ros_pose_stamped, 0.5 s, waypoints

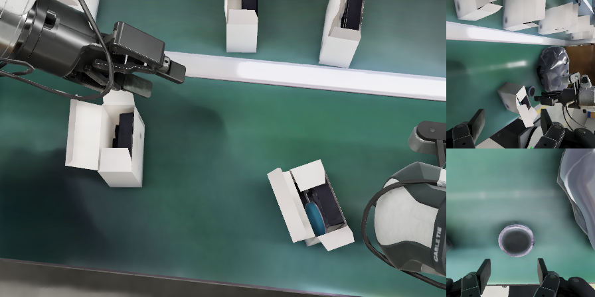R 252 -292 61, -17 0 -99, -2 -100 0, 62. L 377 76 236, -3 -79 -62, -3 -62 79, 73. Camera 122 -24 852, 28 3 -96, 11 -99 0
right_pose: {position: {x: 0.2518, y: -0.2921, z: 0.0614}, orientation: {x: -0.996, y: 0.012, z: 0.086, w: 0.001}}
right_gripper: {position: 0.0622}
left_pose: {position: {x: 0.3772, y: 0.0757, z: 0.2361}, orientation: {x: 0.899, y: -0.017, z: -0.006, w: 0.437}}
left_gripper: {position: 0.0727}

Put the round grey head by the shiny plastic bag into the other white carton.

right_pose: {position: {x: 0.2544, y: -0.2932, z: 0.0544}, orientation: {x: -0.996, y: -0.001, z: 0.090, w: 0.000}}
right_gripper: {position: 0.0619}
left_pose: {position: {x: 0.3772, y: 0.0758, z: 0.2359}, orientation: {x: 0.899, y: -0.017, z: -0.006, w: 0.438}}
left_gripper: {position: 0.0724}
